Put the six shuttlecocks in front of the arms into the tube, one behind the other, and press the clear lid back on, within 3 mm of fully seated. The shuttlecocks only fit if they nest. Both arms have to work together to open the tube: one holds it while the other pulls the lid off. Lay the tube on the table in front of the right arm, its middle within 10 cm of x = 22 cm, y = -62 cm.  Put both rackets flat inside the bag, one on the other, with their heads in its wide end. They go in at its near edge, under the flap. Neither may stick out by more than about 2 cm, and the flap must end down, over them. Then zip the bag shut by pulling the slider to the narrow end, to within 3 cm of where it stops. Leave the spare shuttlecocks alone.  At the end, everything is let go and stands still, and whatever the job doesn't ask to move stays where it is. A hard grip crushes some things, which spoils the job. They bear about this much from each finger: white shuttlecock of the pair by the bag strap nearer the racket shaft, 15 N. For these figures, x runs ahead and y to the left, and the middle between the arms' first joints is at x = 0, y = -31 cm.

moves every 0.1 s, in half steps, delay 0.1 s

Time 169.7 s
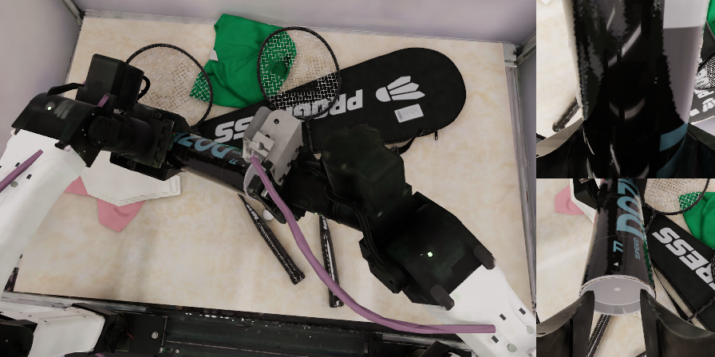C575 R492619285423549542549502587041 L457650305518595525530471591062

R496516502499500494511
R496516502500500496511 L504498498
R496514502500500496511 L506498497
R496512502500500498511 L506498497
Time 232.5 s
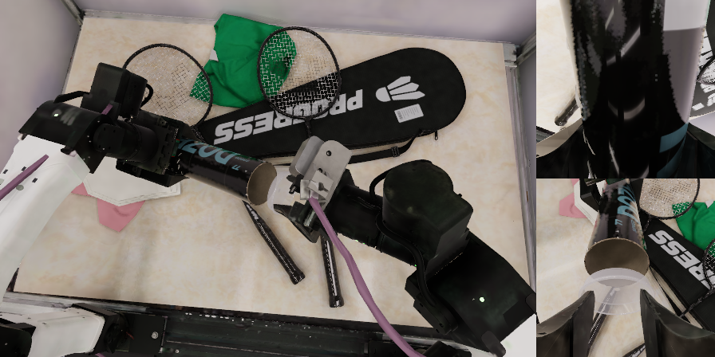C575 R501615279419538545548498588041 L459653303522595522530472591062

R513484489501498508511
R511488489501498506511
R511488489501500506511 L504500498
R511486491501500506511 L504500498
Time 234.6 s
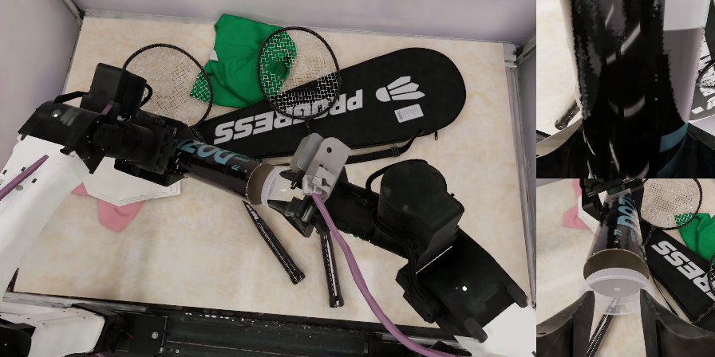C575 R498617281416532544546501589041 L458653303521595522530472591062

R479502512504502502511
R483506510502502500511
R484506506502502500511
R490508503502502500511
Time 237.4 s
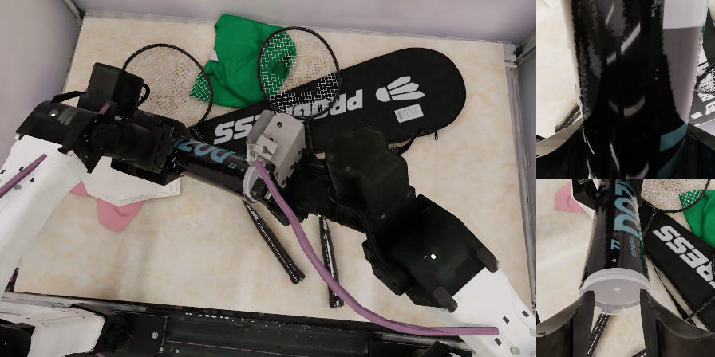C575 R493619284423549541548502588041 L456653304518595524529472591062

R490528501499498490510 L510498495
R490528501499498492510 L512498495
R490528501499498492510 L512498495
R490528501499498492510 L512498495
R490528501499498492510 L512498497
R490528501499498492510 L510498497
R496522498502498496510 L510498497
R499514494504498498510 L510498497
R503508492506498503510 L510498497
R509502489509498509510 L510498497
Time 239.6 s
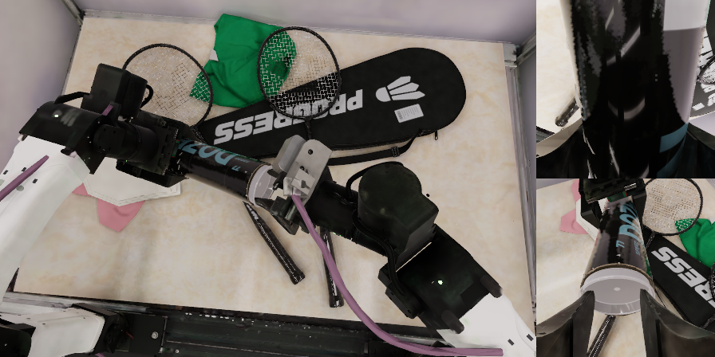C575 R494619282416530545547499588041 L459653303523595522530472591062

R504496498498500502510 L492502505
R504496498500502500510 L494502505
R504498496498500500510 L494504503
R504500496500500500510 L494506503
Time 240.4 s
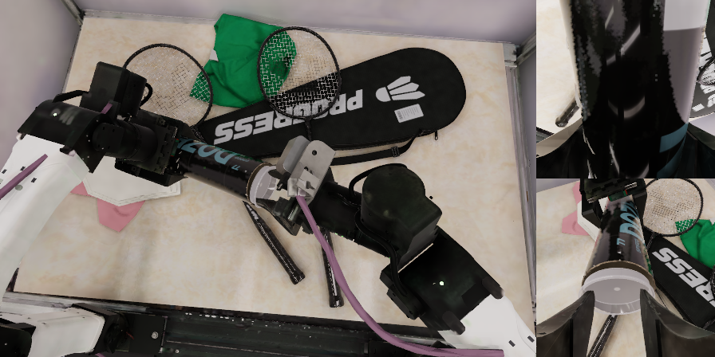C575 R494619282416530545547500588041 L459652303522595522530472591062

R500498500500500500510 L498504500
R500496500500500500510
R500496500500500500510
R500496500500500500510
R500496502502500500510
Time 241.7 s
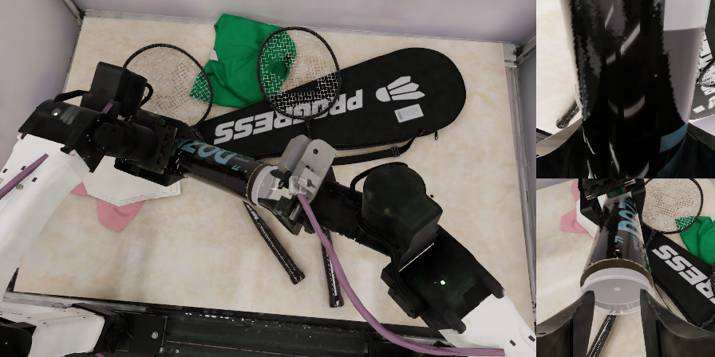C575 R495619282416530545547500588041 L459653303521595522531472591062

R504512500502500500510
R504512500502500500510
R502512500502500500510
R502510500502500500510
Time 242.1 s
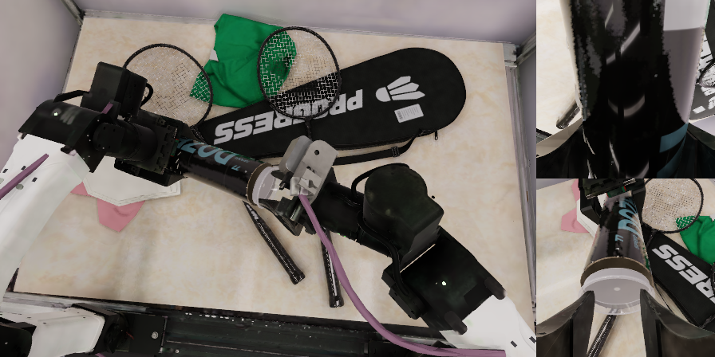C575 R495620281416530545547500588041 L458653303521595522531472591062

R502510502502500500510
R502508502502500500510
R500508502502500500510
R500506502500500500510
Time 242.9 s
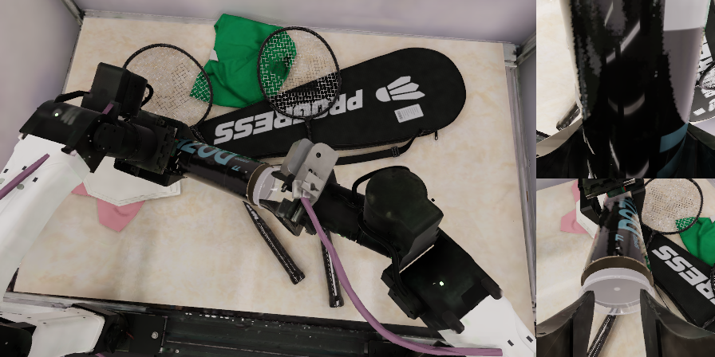C575 R496620282416529545547500588041 L458653303520595522531472591062

R500504500500500498510
R500504500500500498510
R500504500500500498510
R500504500498500498510
R500504500498500498510
R498506502498500498510
R496506502495500494510
R496508504493500491510
R494510505491500487510
R492512505490500483510
R490514505488500481510
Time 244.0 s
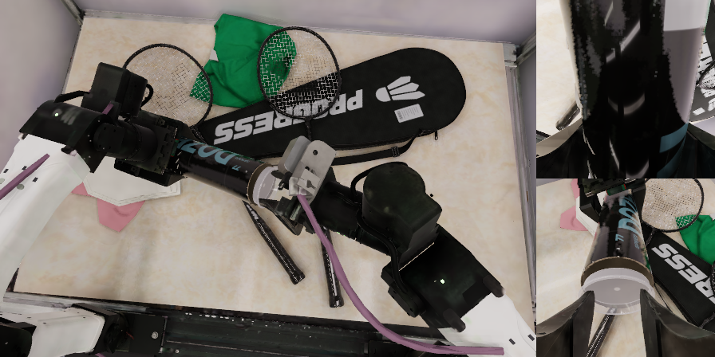C575 R496620282416532544546500589041 L458653303520595522530472591062

R490516505488502479510
R488516505488502479510
R486518505490502479510
R484520506490502479510
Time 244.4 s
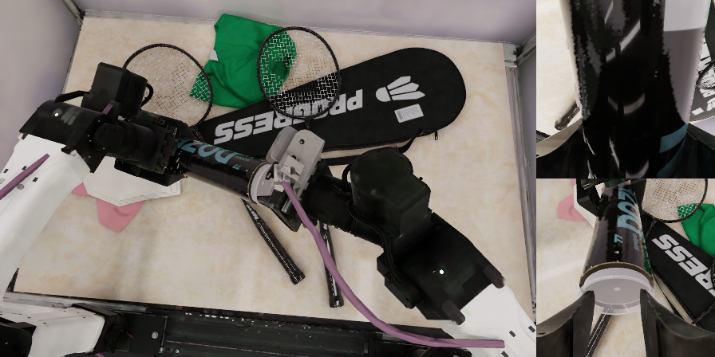C575 R495621283419540543547500588041 L458653303520595522530472591062

R484520506490502481510
R486520505490502483510
R486520505490502485510
R486518505493500487510
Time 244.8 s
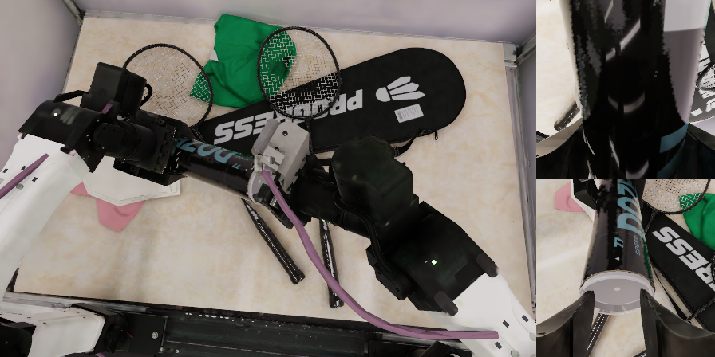C575 R494621284422547541547500588041 L458653304520595522529472592062

R486518505495500490510
R486516503497500492510
R486516503499500494510 L504498498
R486514503499500494510 L504498498
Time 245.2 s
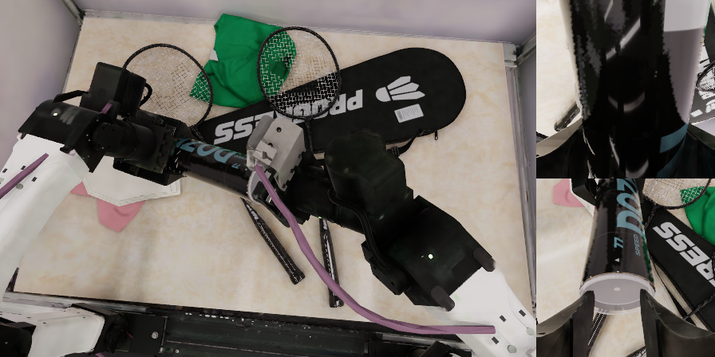C575 R493622284423550541547500588041 L457653304519595523529472592062

R486514503498500496510 L504498498
R488514505498500496510 L504498498
R488512505498500496510
R494508503500502498510
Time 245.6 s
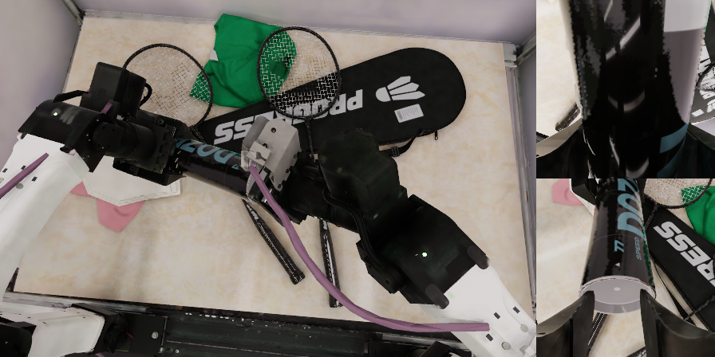C575 R492622284424551540547500588041 L457653304519595522530472591062

R496508500500500498510 L504496498
R496508500500500498510 L504496498
R496506500500500500510 L506496497
R496506500500500500510 L506496497
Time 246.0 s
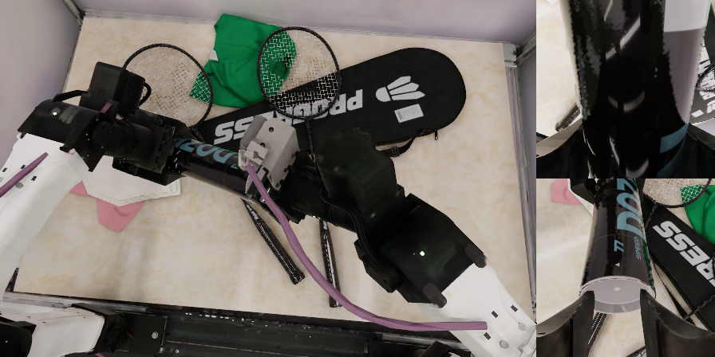C575 R492623284424551541547500588041 L457653304519596522530473591062

R496506500500500500510 L506496497
R496506500498500500510 L506496497
R496506500498500500510 L506498497
R496506500498500500510 L504498498
R496508500498500500510 L504498498
R496506500498500500510 L504498498
R496506500498500500490 L504496498
R496506500498500500490 L504498498
R498506500500500500492 L504498498
R500502504 L504496498
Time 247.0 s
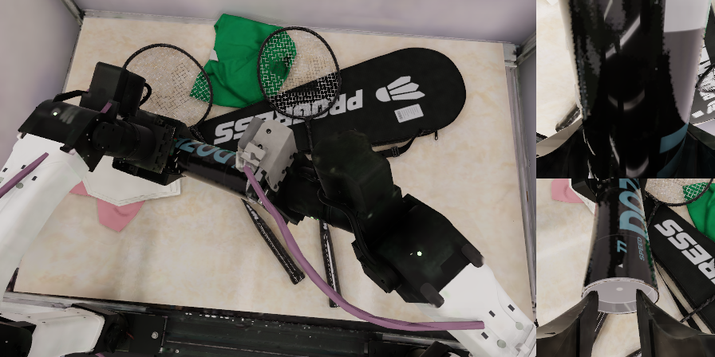C575 R492623284425552540547500588033 L457653304519596523530473591062

R498500504 L504496498
R500500504 L504496498
R498500504 L504496500
R498500504 L504496500
R514490497 L504496500
R527482489 L504496500
R537476484 L504496500
R534476482 L504496500
R536474482
R539476484 L489500507
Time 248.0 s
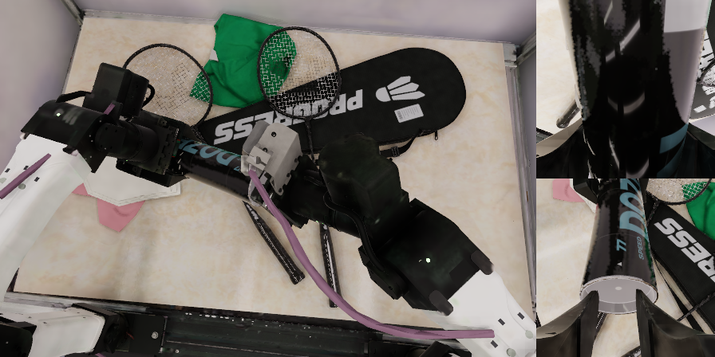C575 R493622282425552540547500588033 L459653303522595521531473591062

R538476482 L485502510505496506490
R540476480 L483502510505496506490
R542474478 L481504510505496508490
R546472477 L479504510505494508490
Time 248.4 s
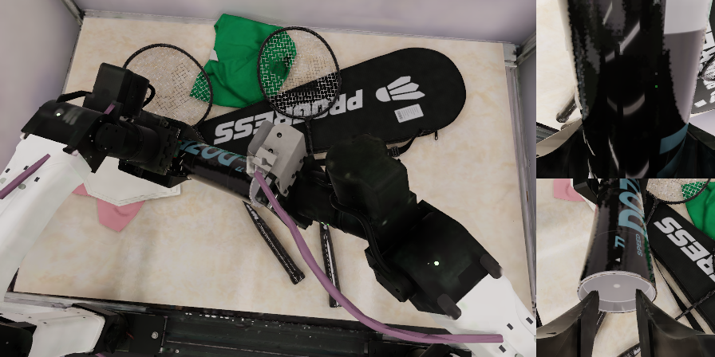C575 R495621282424552540547500588033 L461652302524595520531473591062

R548470477 L481506510505496510490
R544470479 L483504510505496508490
R536474480 L485504508505496508490
R526472479 L487506507503498506490
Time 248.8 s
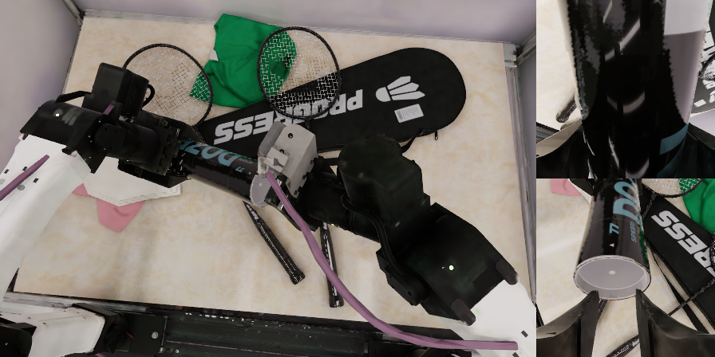C575 R498621281426553541548500588033 L460652302524595521531472591062

R520470480 L489508507503498506490
R520468482 L490510505
R520468482503498506500 L494508505
R517468484503498506500 L496508502
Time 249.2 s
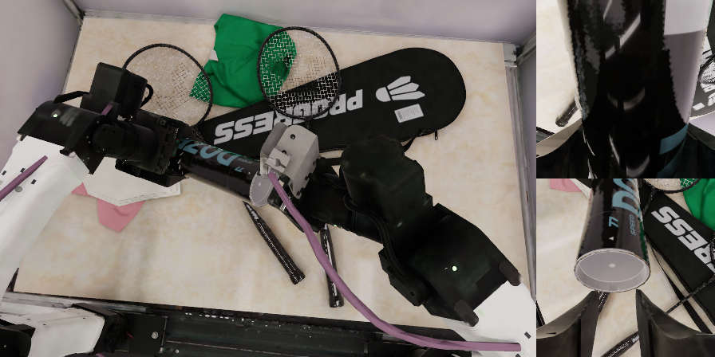C575 R499621281426554541548500588033 L459652303522595522530471591062

R509476487 L498508500
R499490490 L500508498
R496500496 L500506496
R496502500 L502504498
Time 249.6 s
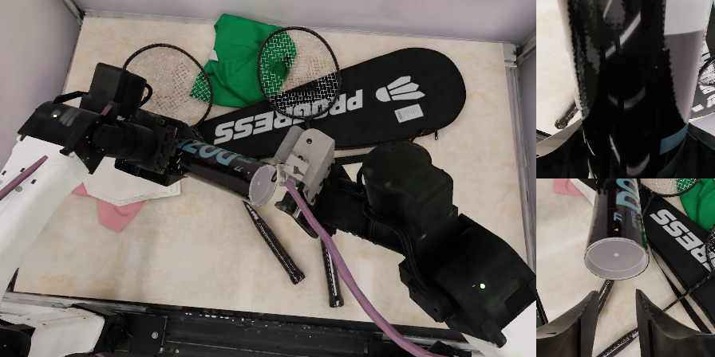C575 R502617279425552541548500588033 L459652303521595523530471591062

R496500502
R496500504
R497500506
R497500506
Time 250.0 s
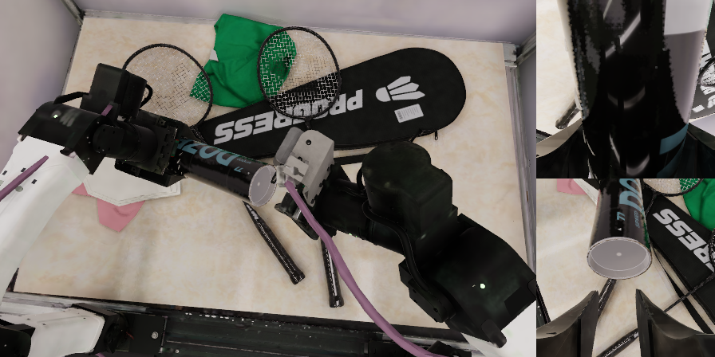C575 R501617278424552540547500588033 L459653303521595523531471591062

R497500506
R496498504
R498496504
R498494504
R498496502
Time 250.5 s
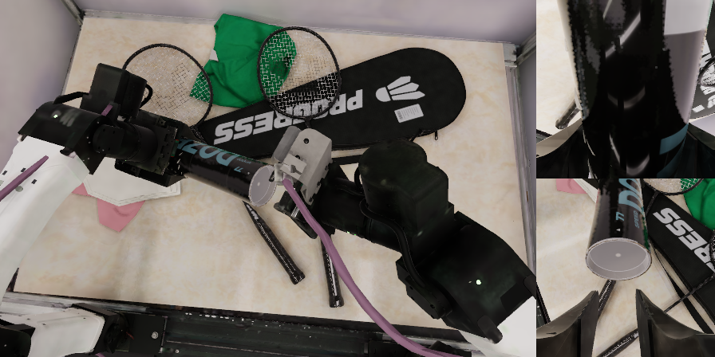C575 R501618279425552540547500588033 L459653303521595523531471591062

hold
hold
hold
R513500511488504505540 L524496498510510495490
R526500519475510511540 L546490497519522488490
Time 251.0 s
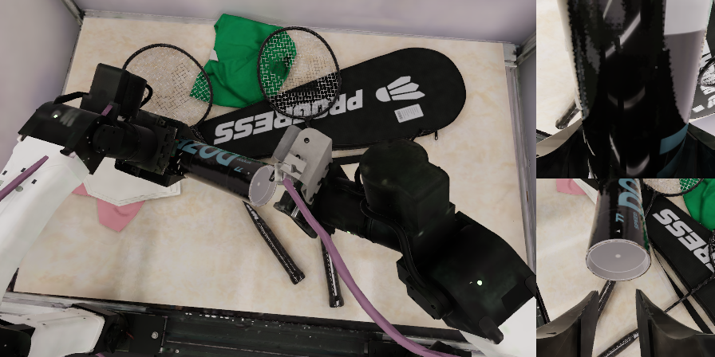C575 R501617279425552540547500588037 L459653303521595523531471591062

R539502528463514516540 L566482497528532483490
R542506522454516519517 L580468498538538478490
R539510510446512522512 L587452503546540473490
R536510502444512522500 L587448505547542471490
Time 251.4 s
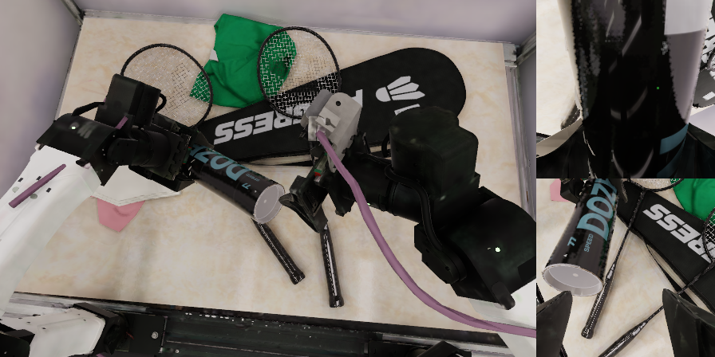C575 R508617286425552541554513583085 L466655302528592527540463584062

R534508501442510524500 L589448507547542471490
R534508499440512524500 L589448509547544471490
R532510499440510524500 L591448507547544471490
R530510499440512524500 L593444505549544469490
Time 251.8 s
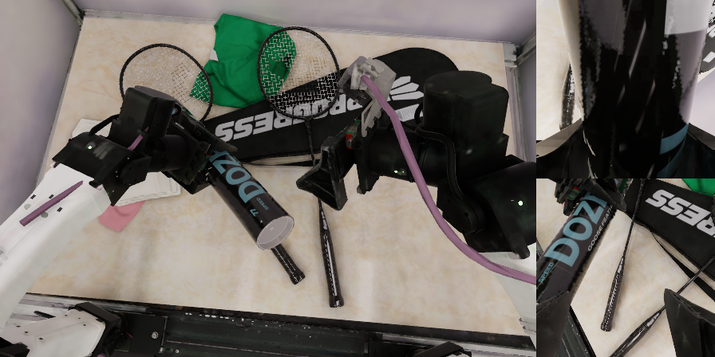C575 R515617292423553536559535573086 L477652301543583535550446568062

R524512500440512526500 L593440505551544469490
R518512498440512526500 L593438503551544467490
R512512501440512526500 L593434505553546467490
R508514503440512526500 L595434505553546467490
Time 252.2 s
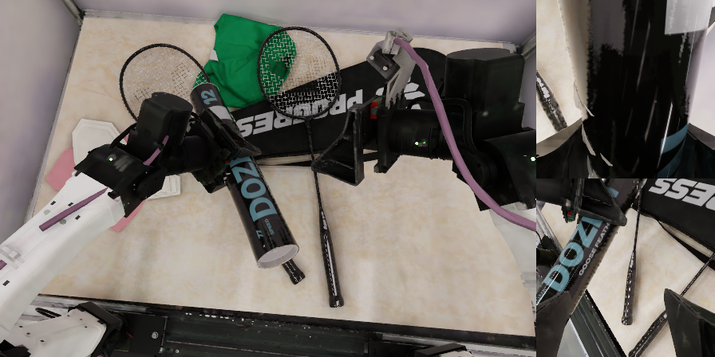C575 R520619296421552531559556558086 L488650300558572538554431548062

R505516506438512526500 L595438503551546467490
R503516506439514528500 L597448500549546469490
R501514508439514528500 L594456499547546469490
R501512508441516528500 L592458497547546471490
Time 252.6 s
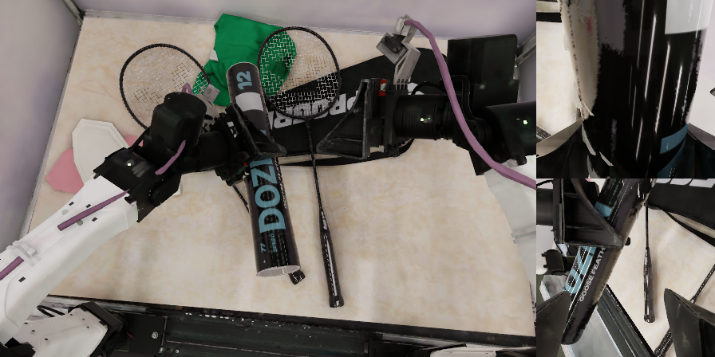C575 R522623301418551525557573538086 L500644301573556538552417522062

R497510510443516528500 L568458499538536476490
R495510511443516528500 L546458499530526481490
R481514514446514526500 L528456503522516484490
R470516519452512525500 L521454506518510484490
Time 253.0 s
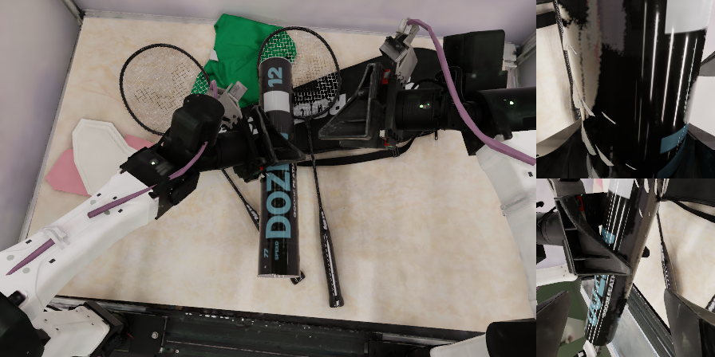C575 R522627305415548521551585514086 L508645300582548532549413507062

R445520518466508520500 L519458504517508486490
R427524513475504515500 L517462504515508488490
R436516500485500512500 L514468503513506491490
R431524495487498507500 L512474503509506493490
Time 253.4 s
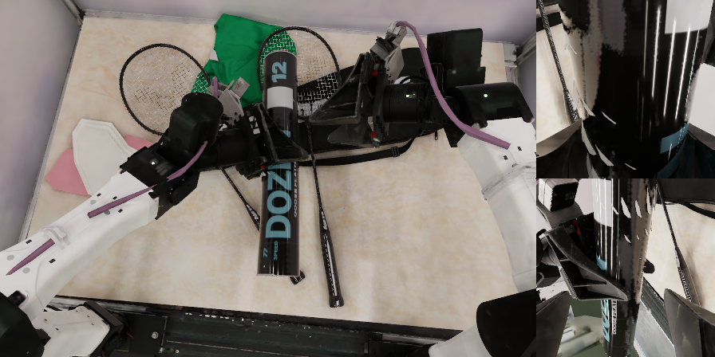C575 R517630310413544520545589500086 L509642300584544532546411501062

R441532498486500505500 L508480503506502495490
R446536503488502503500 L504486504
R456534498488502501500 L502496502
R462534498490502499500
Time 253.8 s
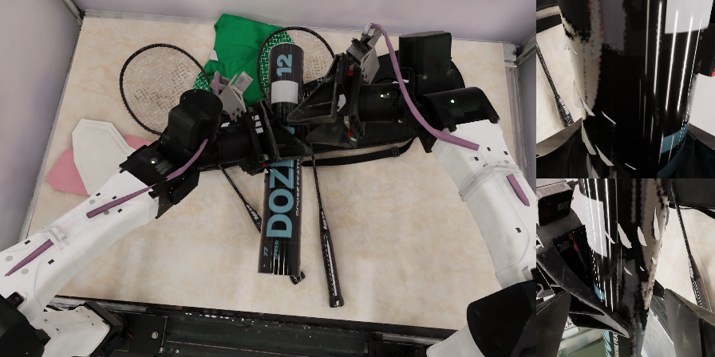C575 R509632310411542518542591500086 L511639301586540532543410497062

R468530497490502499500 L498504498
R467530495490502497500 L498504500
R467534493488500497500 L498504500
R469534491488500497500 L498504500
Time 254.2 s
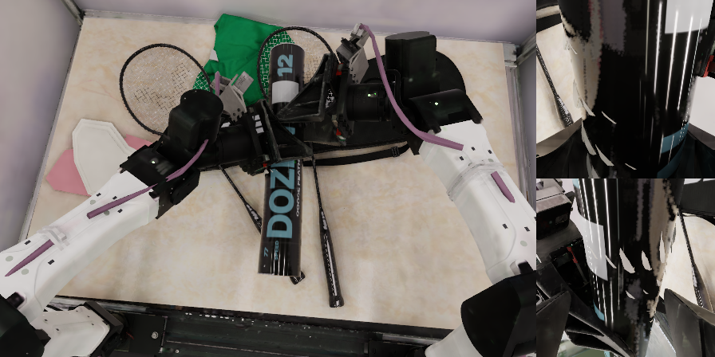C575 R505633312411541519542591500086 L511639300586540532543410497062

R471532489488500497500 L498504500
R471528489490500499500 L498504500
R471526487490500499500 L498504500
R477524486490498499500 L498504500
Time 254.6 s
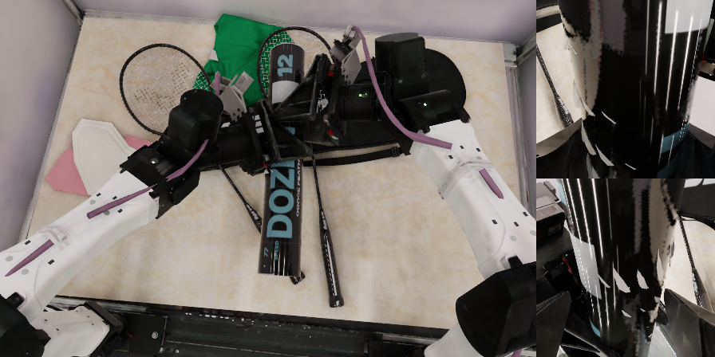C575 R503635313411542520542591499086 L511639300586540532543410497062

R480524484490498499500 L498504500
R484522482490498499500 L498504500
R486518483490498499500 L498504500
R486518481490498499500
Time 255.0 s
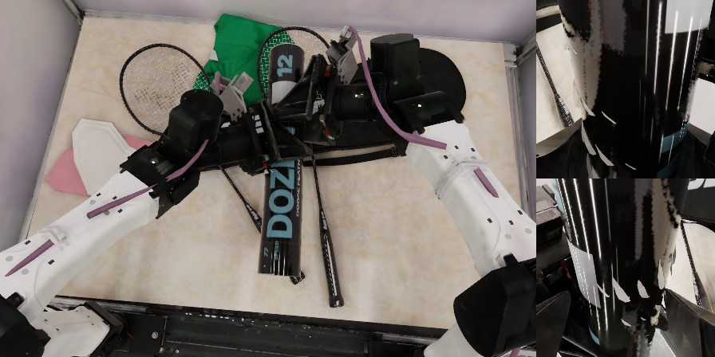C575 R502636313411542520542591499086 L511639300586540532543410497062

R486518481490498497500
R488516481490498499500
R488512485492496499500
R491506487494496501500
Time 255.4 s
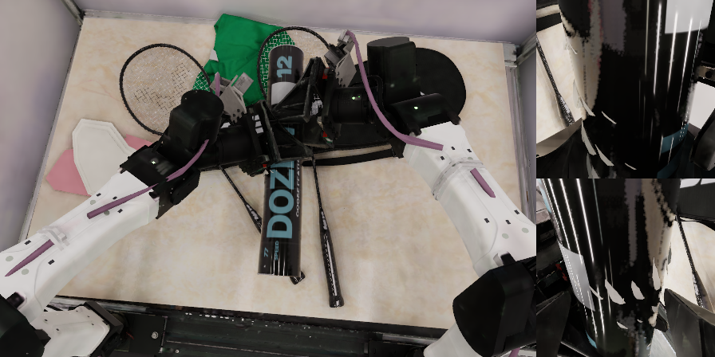C575 R501638313412543520543590496086 L510640300585541532544410498062

R493500489
R495496490
R497496490
R497496490
R497496490
R497496490
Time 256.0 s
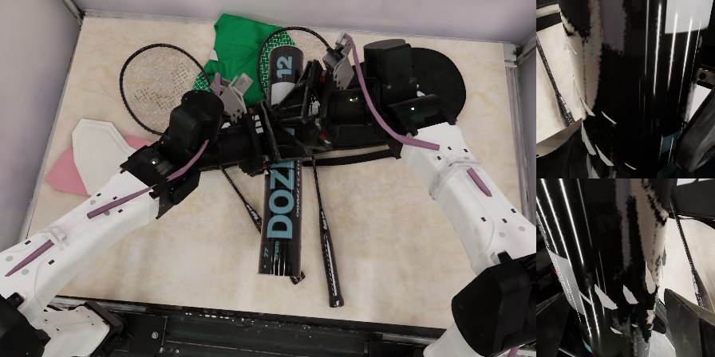C575 R501639312412544519544590495086 L511640300585541532544410498062

R497494492
R497494492
R497494494
R496494496
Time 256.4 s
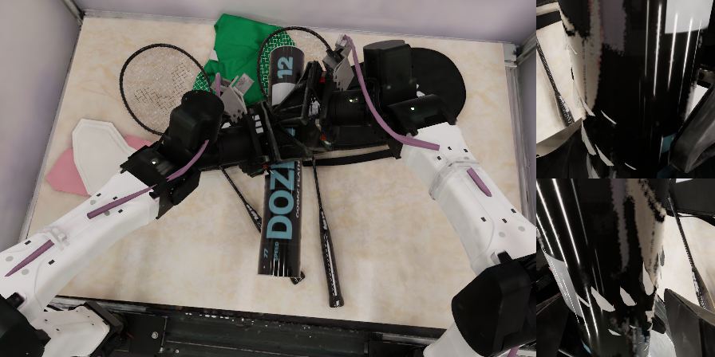C575 R501639312412544518544590494086 L511640300586541531544410498062

R496494496
R496494496
R496494496
R496494496
R498494496
R498494496
R498494496
R498494496
R498494496502498502460
R498494496502498502460
R500496500502500500460
